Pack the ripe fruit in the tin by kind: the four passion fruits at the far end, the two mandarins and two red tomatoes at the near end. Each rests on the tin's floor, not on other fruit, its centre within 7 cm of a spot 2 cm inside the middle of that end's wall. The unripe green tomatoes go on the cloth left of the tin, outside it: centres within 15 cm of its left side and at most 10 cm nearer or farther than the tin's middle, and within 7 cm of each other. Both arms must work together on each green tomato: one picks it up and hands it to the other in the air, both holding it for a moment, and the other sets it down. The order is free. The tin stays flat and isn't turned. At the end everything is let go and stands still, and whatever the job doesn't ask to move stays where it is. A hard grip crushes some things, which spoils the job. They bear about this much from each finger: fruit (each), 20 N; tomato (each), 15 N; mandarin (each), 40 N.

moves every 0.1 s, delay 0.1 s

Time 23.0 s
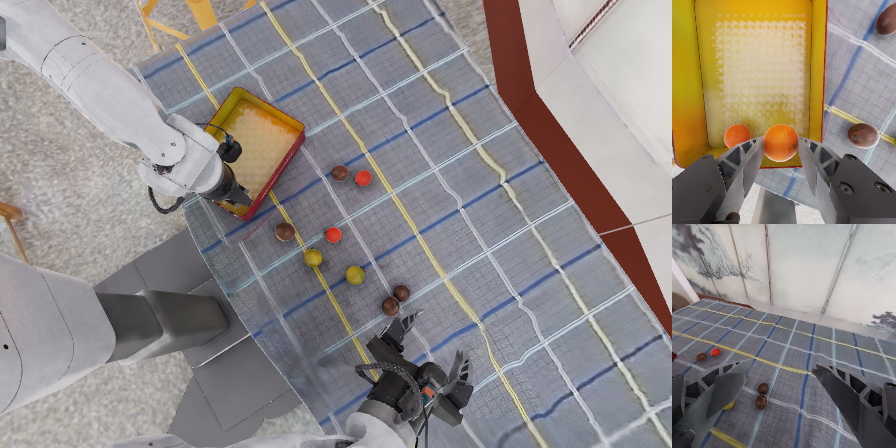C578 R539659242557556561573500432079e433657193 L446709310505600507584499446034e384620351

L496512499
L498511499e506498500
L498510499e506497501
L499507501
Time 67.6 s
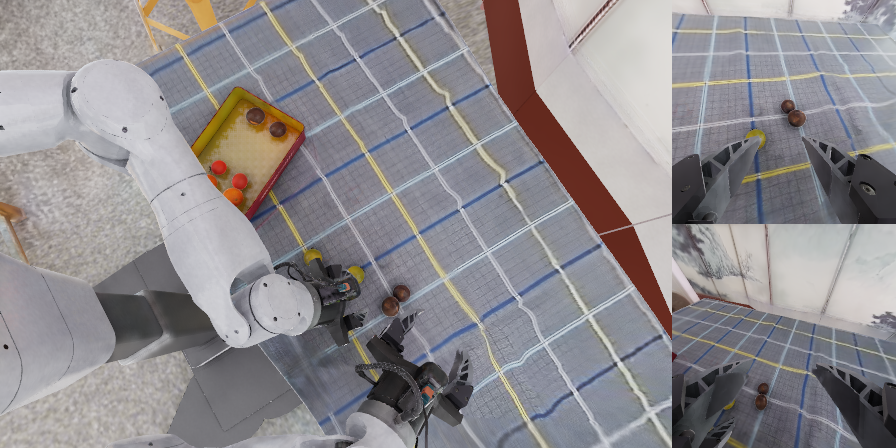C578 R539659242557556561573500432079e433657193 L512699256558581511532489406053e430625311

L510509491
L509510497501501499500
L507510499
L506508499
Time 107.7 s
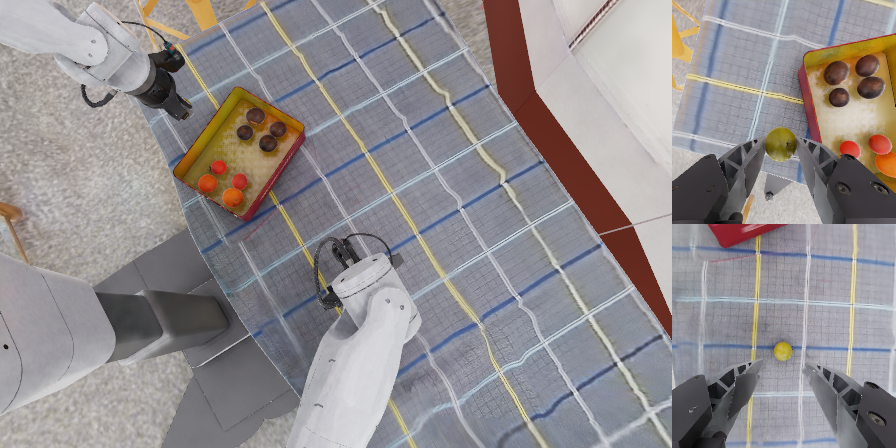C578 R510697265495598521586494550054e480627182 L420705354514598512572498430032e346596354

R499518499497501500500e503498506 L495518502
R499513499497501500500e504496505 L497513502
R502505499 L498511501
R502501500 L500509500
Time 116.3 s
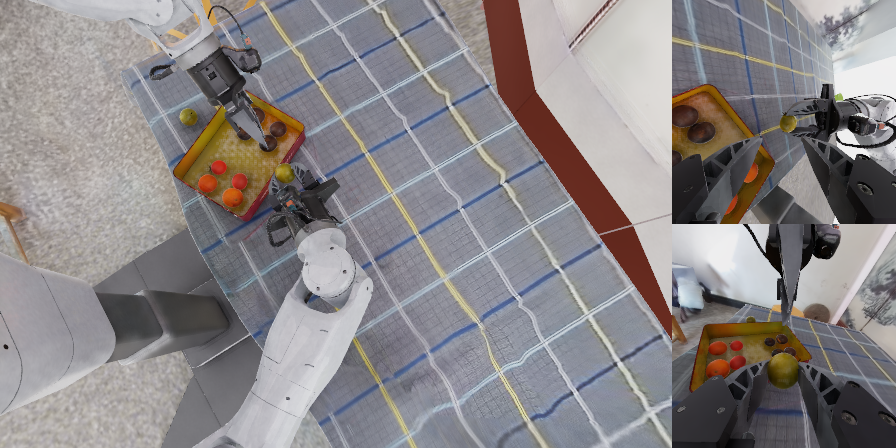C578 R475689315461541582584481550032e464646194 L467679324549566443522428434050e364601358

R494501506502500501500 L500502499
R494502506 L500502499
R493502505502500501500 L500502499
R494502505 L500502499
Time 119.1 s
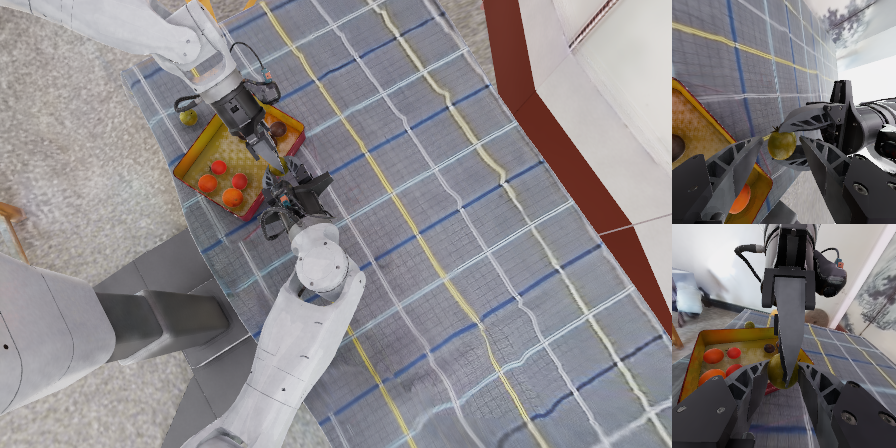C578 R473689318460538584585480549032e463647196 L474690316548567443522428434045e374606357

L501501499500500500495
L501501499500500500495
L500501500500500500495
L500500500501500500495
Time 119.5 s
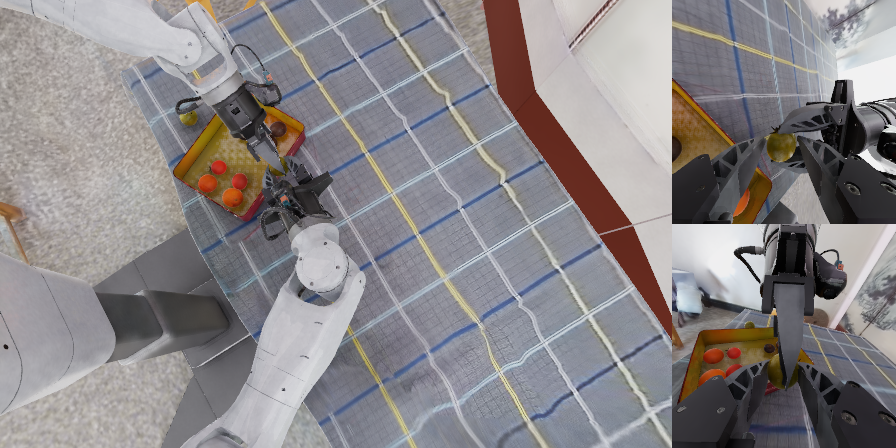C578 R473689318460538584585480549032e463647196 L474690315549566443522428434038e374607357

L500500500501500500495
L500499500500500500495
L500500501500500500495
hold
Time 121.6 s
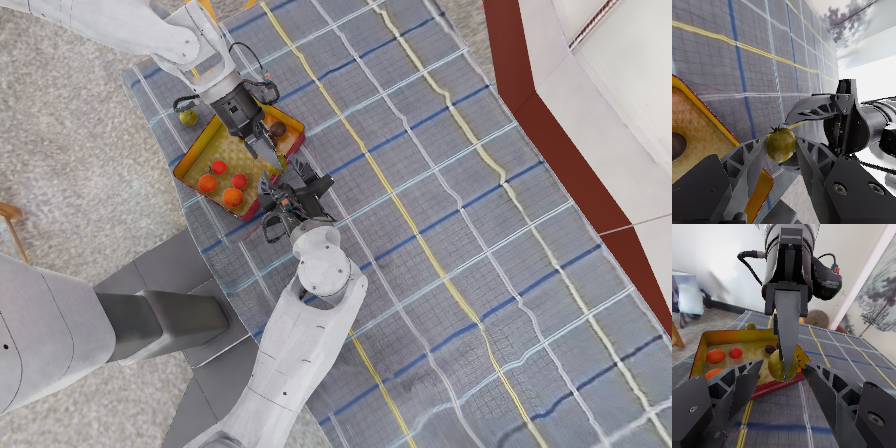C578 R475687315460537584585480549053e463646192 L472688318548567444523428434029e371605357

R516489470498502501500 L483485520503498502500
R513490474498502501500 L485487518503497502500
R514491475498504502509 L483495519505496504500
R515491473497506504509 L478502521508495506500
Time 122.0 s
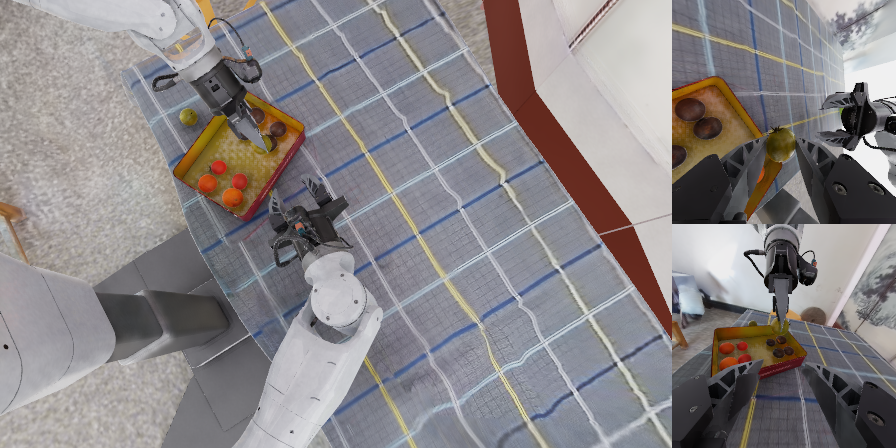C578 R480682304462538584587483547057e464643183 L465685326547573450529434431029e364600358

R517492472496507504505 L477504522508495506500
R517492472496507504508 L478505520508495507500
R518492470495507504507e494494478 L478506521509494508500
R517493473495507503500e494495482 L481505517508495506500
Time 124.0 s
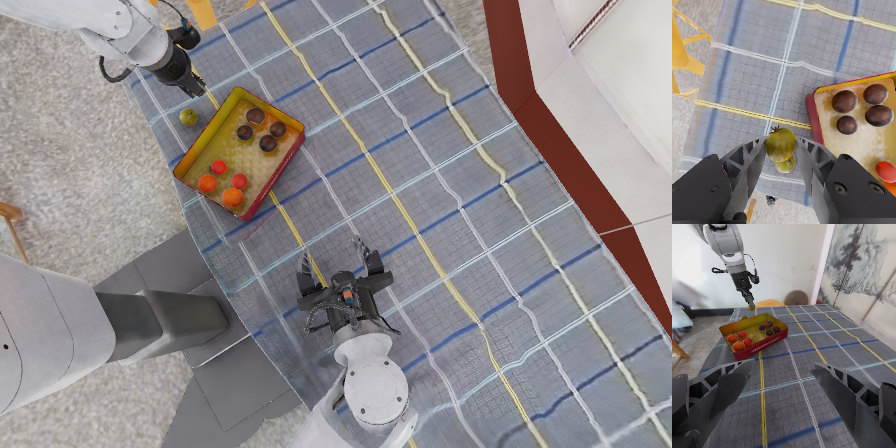C578 R498675278476547585596499527075e462635164 L426707365513598512572499431029e352598356

L497518502
L497514501501500501500
L498511499
L499510498
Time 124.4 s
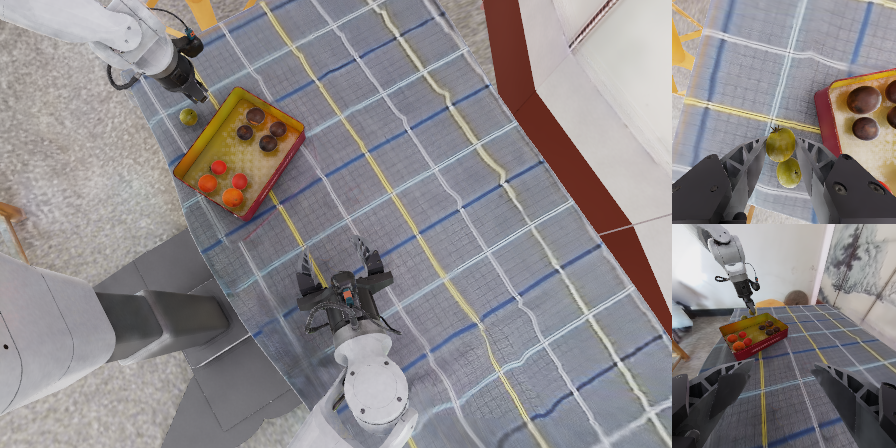C578 R498675278476547585596500527075e462635164 L425712366512598513572500431029e354600356

L500509499
L500508499
L500507499
L499507498
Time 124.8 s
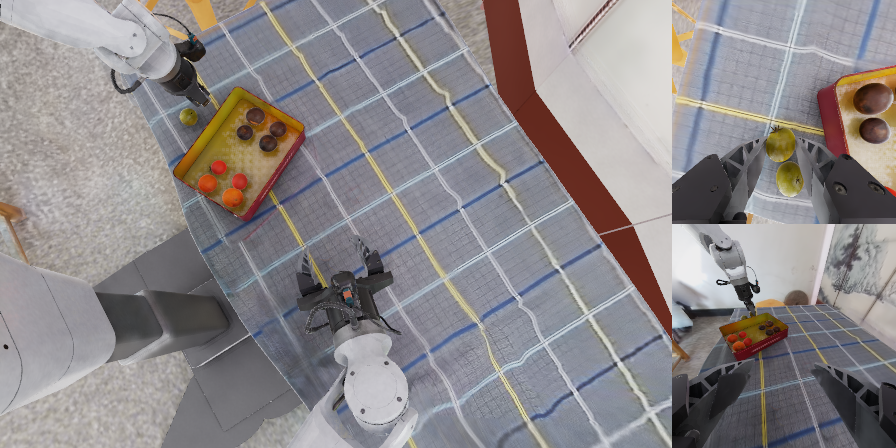C578 R498675278476547585596500527075e462635164 L425715366512598513572500431029e355601356

L500507498
L500505498499500500517
L500502499499500500517
L500501499500500500510
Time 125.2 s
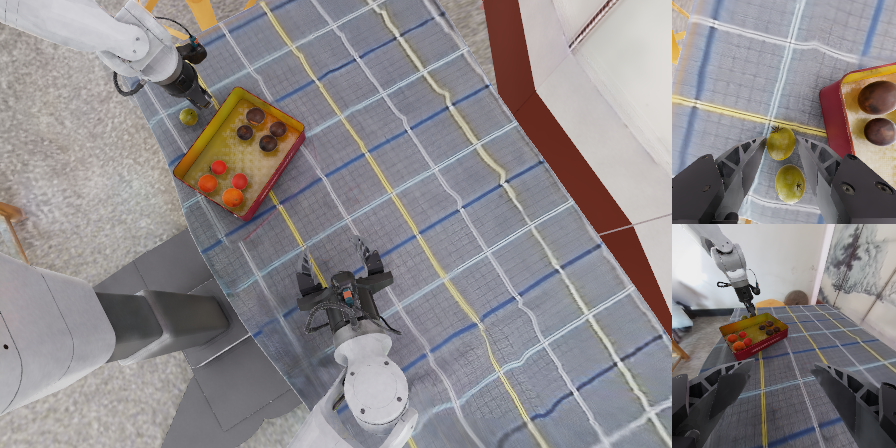C578 R498675278476547585596500527075e462635164 L425717366512598513572500431040e356602356

hold
L500501498
L500501498
hold
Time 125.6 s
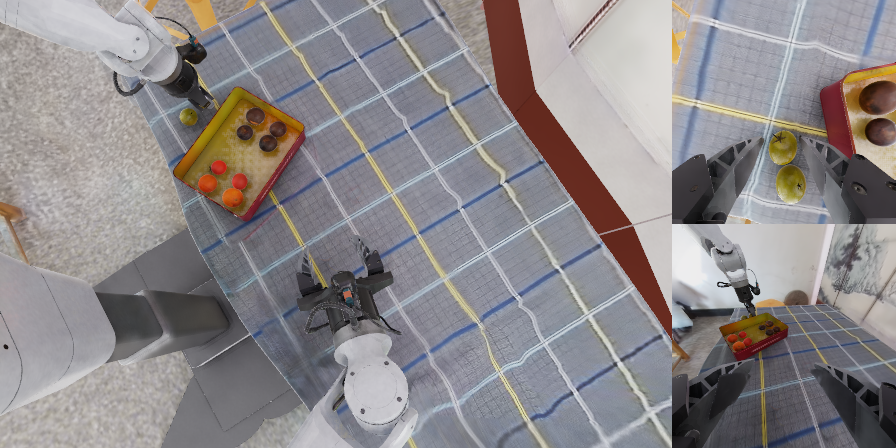C578 R498675278476547585596500527075e462635164 L425717366512598513572500431045e356602356

hold
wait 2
L500491500
L500481500
L502467501
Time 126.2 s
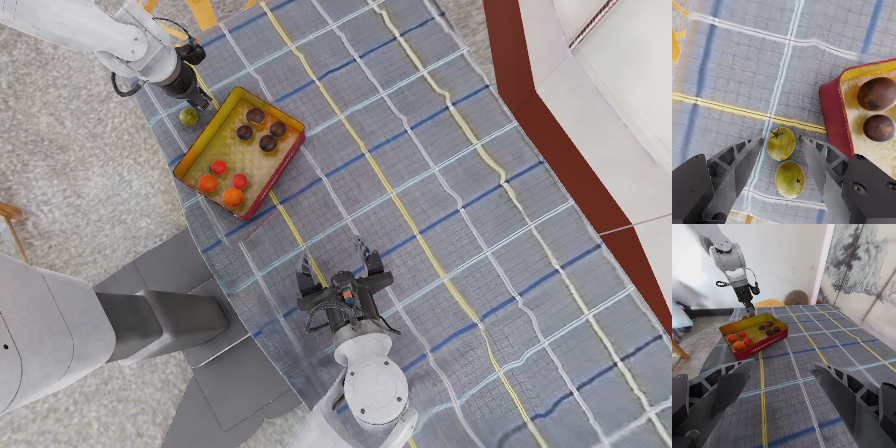C578 R498675278476547585596500527075e462635164 L424714365511599512572501431045e354600356

L504458501
L506451498500500499520
L508448495500500498520
L511450490501500498524
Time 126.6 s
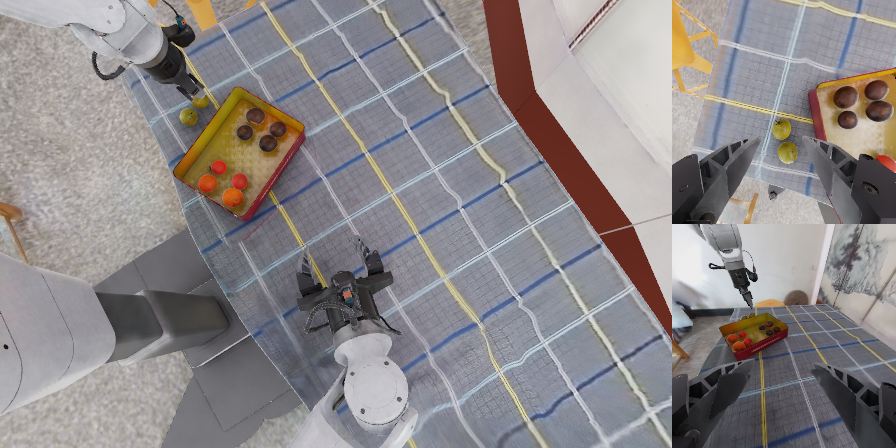C578 R498675278476547585596500527075e462635164 L424699364511599512572501431059e349596355

L512453486501500499515
L512463485500501498508
L511471489
L506484494
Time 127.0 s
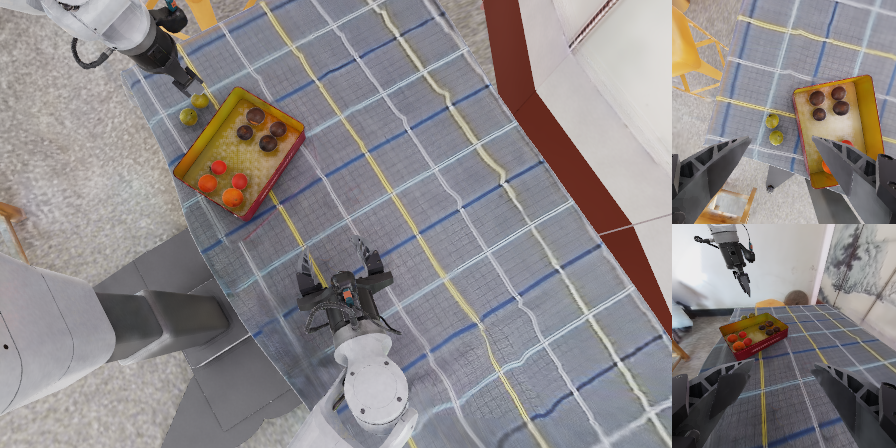C578 R498675278476547585596500527075e462635164 L428682358511599512572500431078e346592354

L504493499
L501498501
L501498502
L501498502
L501498502
hold
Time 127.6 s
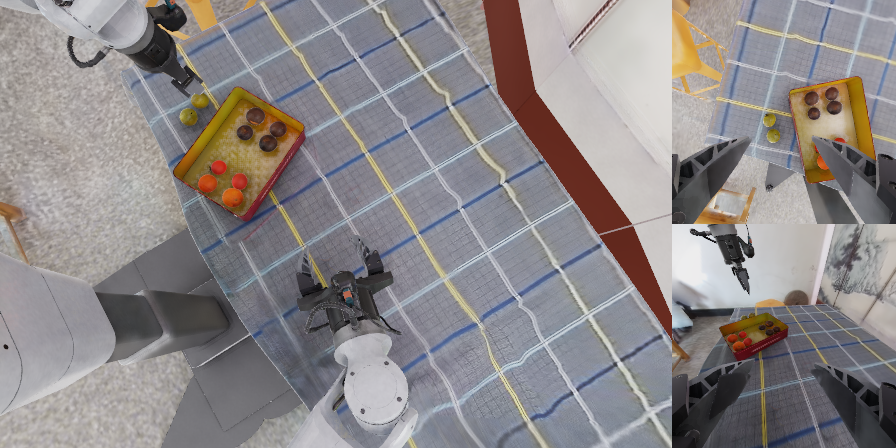C578 R498675278476547585596500527075e462635164 L429680357512598512572500431078e346592354

hold
hold
hold
hold
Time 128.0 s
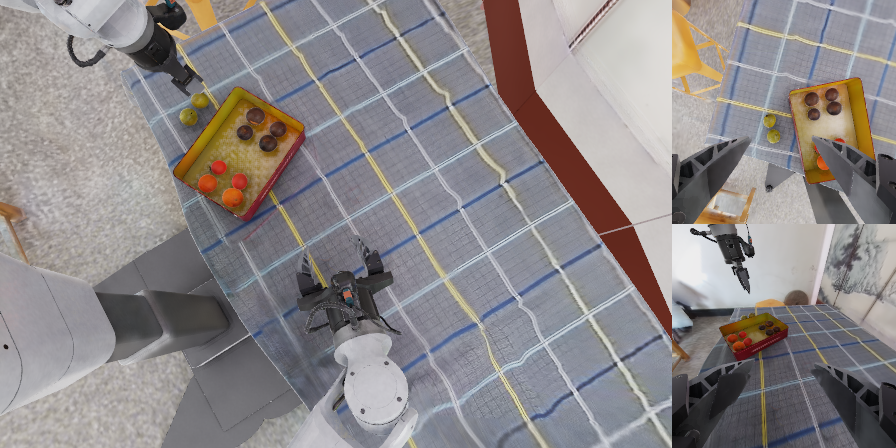C578 R498675278476547585596500527075e462635164 L429680358512598512572499431078e346592354

hold
hold
hold
hold
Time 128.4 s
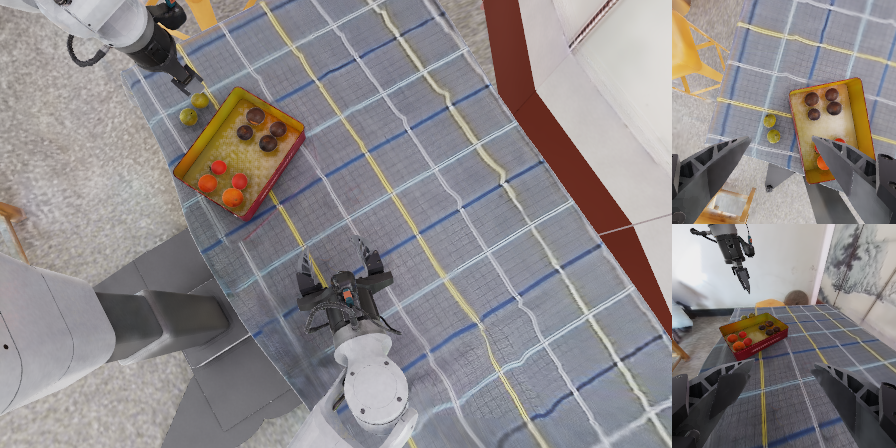C578 R498675278476547585596500527075e462635164 L429680358512598512572499431078e346592354

hold
hold
hold
hold
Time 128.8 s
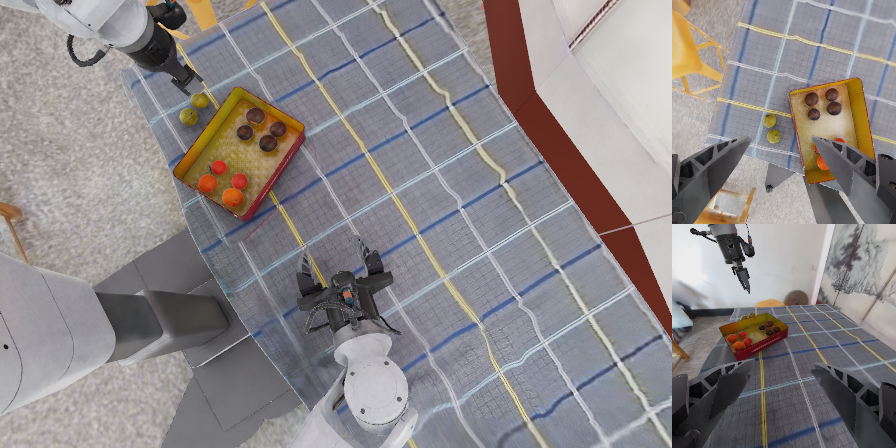C578 R498675278476547585596500527075e462635164 L429680358512598512572499431078e346592354

done
